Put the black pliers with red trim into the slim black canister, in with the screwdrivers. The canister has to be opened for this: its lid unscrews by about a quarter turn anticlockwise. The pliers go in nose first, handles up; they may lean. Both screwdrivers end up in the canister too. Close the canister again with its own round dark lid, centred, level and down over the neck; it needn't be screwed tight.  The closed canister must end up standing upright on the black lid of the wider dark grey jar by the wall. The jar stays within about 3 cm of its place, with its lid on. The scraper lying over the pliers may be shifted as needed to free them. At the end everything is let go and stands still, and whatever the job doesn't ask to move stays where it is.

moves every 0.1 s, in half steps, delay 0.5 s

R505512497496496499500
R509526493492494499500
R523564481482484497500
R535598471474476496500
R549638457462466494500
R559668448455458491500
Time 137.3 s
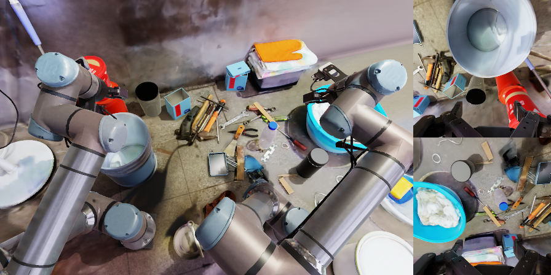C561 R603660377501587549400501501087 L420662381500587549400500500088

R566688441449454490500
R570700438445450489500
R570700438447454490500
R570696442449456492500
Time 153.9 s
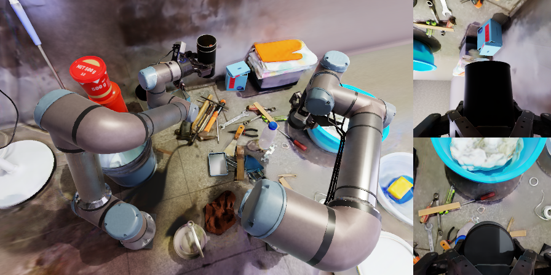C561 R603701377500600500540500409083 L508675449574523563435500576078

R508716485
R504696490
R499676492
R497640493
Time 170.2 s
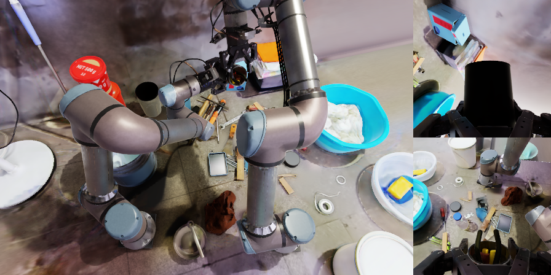C561 R538661409518590460409500459072 L531676433581511557480413546078

R633544401521598485505 L502502500490500496490
R651572402525622480500 L502502500481500493490
R663592404528638478500 L504502501458500481490
R668604407530646476500 L504502501438500472490
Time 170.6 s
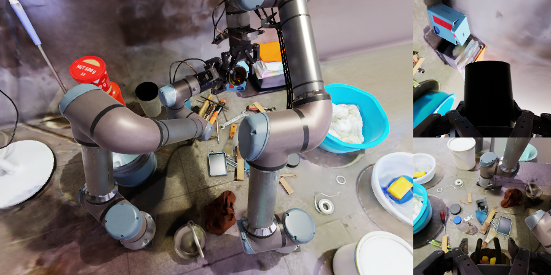C561 R540659404518590460408501461077 L531676433581511557480413546078

R670610407530650476500 L504502501421500463490
R672612408530652476500 L506502501407500459490
R672614410530654476500 L506504501402500456490
R672616410530654476500 L506502503398500454490
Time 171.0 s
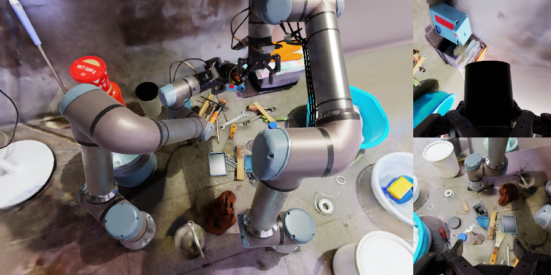C561 R557664392507593463400509503086 L531677433581513557478416550078

R667624413530652476500 L506502503402500456490
R663634416528652476500 L506502503408500457490
R648650424524646477500 L504506503424500466490
R636666430521642479500 L504504503441500475490
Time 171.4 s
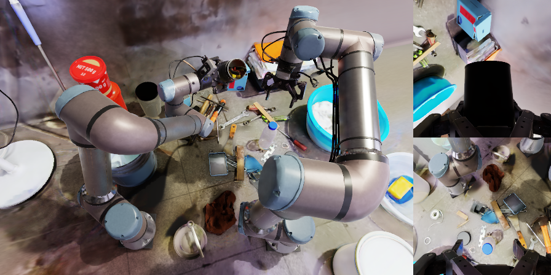C561 R576675382497596472418514556086 L532677433583517552469437571078

R613682441517632482500 L502504502462500484490
R595696450514624486500 L502504502477500490490
R571708462510610489500 L502502502488500496490
R551716472505600493500 L500502502494500497490
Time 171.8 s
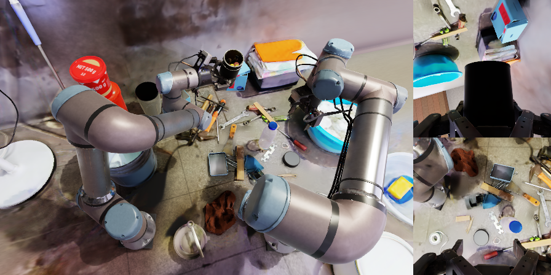C561 R596689372494599488469510595086 L533677433587521544460477589078

R536714479503588496500
R525712484502580498500
R516686486500568500500
R512664488500560500500
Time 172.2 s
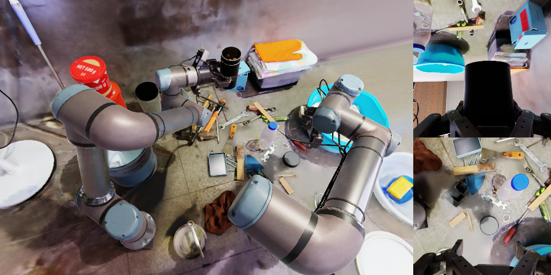C561 R612714365499600498531502595086 L533677433589522540459498591078

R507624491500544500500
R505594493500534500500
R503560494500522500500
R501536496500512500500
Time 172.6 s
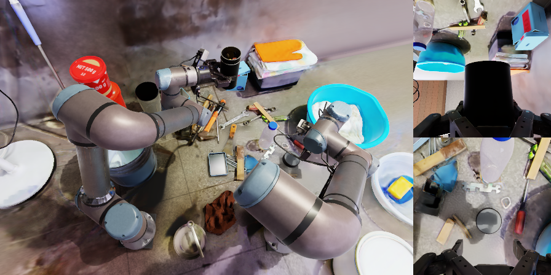C561 R617736363500600500560500580086 L533678434589522540459499591078

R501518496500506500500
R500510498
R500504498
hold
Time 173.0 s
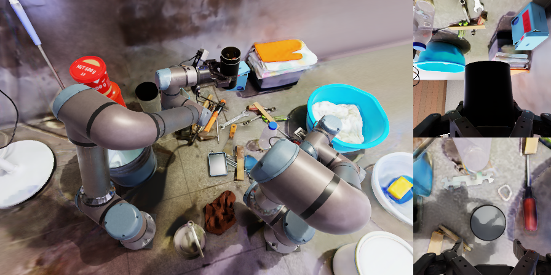C561 R618753362500600500575500566086 L533678434589522540459500591078

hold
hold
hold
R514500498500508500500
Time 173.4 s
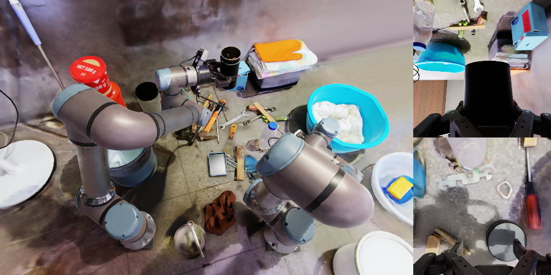C561 R618756362500600500578500563086 L533678434589522540459499591078

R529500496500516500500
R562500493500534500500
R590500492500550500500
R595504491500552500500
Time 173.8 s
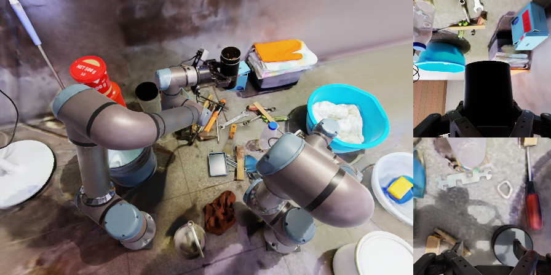C561 R618756362500600500578500563086 L533678434589522540459499591078

R588508492500548500500
R564522494500534500500
R541534496500522500500
R522548501500512500500
R509558505
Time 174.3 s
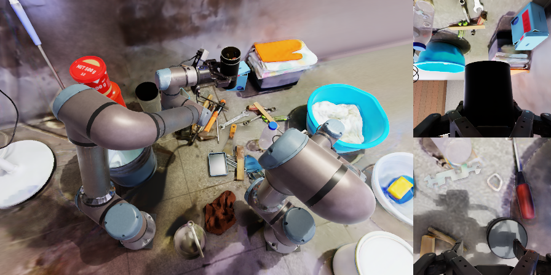C561 R625756361500600500586500550086 L533678434589522540459499591078

R497552518
R489542533
R483528542
R481516546
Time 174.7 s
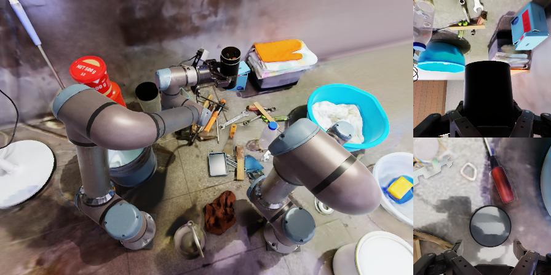C561 R632759360500600500592500539086 L533678434589522540459499591078

R486508538
R491504529
R495500517
R498500510
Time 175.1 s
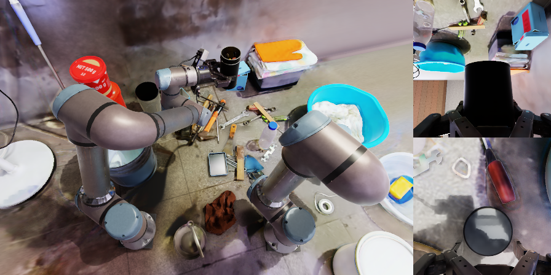C561 R633765362499600500593501537086 L533678434589522540459499591078

R499498506500498500460
R499496504500498500460
R500496502500498500460
hold
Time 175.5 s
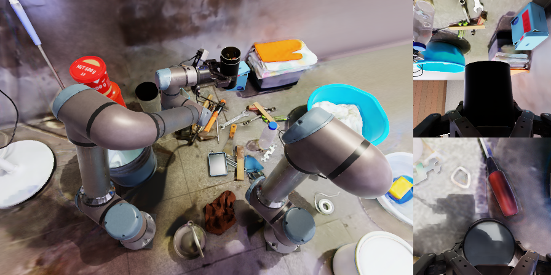C561 R631766366499600500593501537086 L533678434589522540459499591078

R500498500500500500460
R502498500500500500460
R500482500500500498460
R498468502
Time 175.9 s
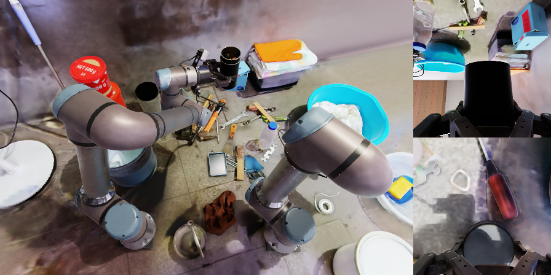C561 R630766367499600500593501537085 L533678434589522540459499591078

R487432494
R474404484
R460366473
R449338466
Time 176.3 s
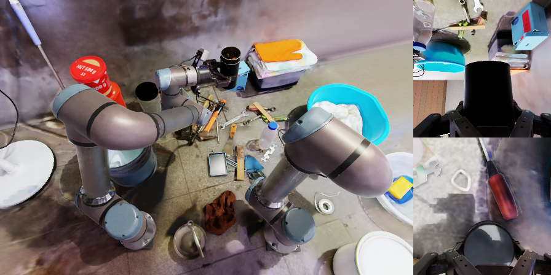C561 R630766367499600500593501537083 L533678434589522540459499591078

R447314463
R451298466
R458288471
R463282476
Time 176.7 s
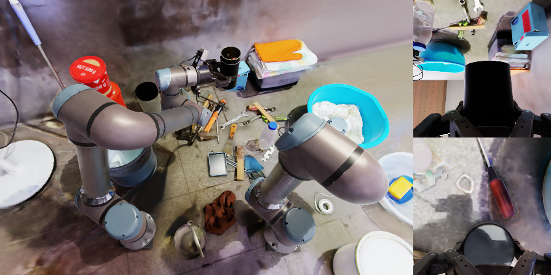C561 R629759366500600500593500537083 L533678434589522540459499591078

R455282487
R446284496
R425294515
R409304528
